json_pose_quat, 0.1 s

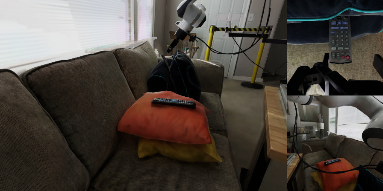R 746 -336 387, 50 20 -84, -30 95 6, 76. Camera 217 790 570, 51 -77 -40, -83 -55 1
{"arm": {"position": [0.746, -0.336, 0.387], "rotation": [0.271, -0.136, 0.950, 0.069], "gripper": 0.076}}

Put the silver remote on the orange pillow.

{"arm": {"position": [0.754, -0.346, 0.385], "rotation": [0.276, -0.163, 0.945, 0.070]}}
